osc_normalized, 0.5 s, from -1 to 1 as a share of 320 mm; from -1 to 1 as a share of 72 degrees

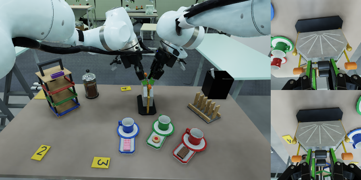R 580 -72 168, -2 38 -93, -100 -6 0, 43. L 572 -38 169, 2 -38 -93, 100 5 0, 43. Camera -94 1 563, 83 1 -57, 1 -100 1

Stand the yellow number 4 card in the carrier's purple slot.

[0.005, -0.048, 0.123, 0.004, -0.002, 0.000, -0.08, 0.021, 0.069, 0.133, 0.005, -0.002, 0.004, -0.08]
